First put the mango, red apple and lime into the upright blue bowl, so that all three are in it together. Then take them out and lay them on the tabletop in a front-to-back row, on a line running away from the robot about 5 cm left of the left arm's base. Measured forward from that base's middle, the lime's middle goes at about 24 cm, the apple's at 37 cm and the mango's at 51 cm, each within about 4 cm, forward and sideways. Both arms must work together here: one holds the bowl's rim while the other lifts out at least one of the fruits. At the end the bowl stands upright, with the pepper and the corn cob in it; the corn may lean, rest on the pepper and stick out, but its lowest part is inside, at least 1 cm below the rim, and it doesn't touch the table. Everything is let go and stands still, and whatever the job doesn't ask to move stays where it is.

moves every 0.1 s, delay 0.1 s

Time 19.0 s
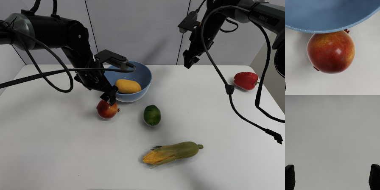C550 R549588371496597523564484575073 L468596333510599510576499435099

L498502499503503498500
hold
hold
hold
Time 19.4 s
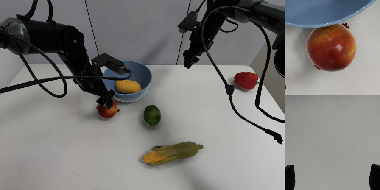C550 R549588371496597523564484575073 L467598332511599511573499432099

hold
hold
hold
hold
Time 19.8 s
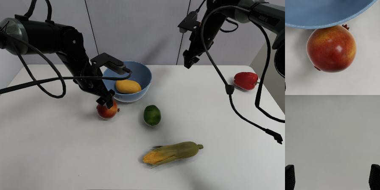C550 R549588371496597523564484575073 L467597332512599512573499432099

hold
L501511502
L502521505
L504536507
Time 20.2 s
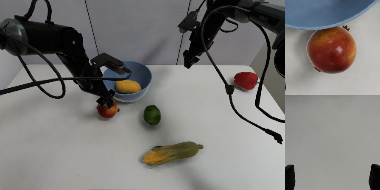C550 R549588371496597523564484575073 L467598333513598513573500432099

L505548507498499500500
L505548506
L504542505
L503530504
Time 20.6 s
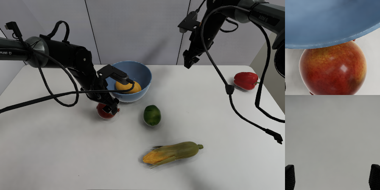C550 R549588371496597523564484575073 L469612335513598512574499433099

L503522503
L502514501
L501509500
L500506499499500501460
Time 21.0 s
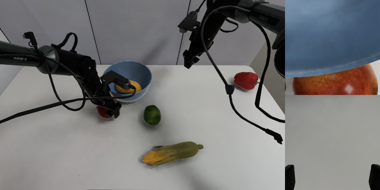C550 R549588371496597523564484575073 L469618336513598512574499433099

L500505499499500501460
L500505499499500501473
L499505499499500501482
L499504499499500501483
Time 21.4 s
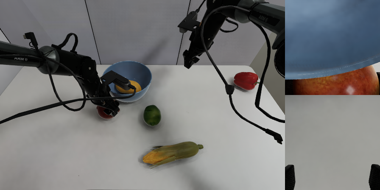C550 R549588371496597523564484575073 L469618336513598513574499433076

L499504499499500501483
L499504499
L497495497
L496487494
L493470488
L490454484
L494435490502498499490
L497425498505496498490
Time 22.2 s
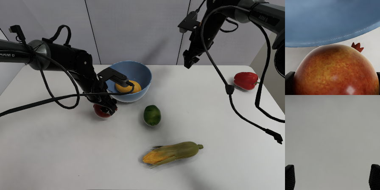C550 R549588371496597523564484575073 L468610333513599511574498433076

L512432523508493496490
L525442544511490494490
L536459559512489493490
L539473563511488493490
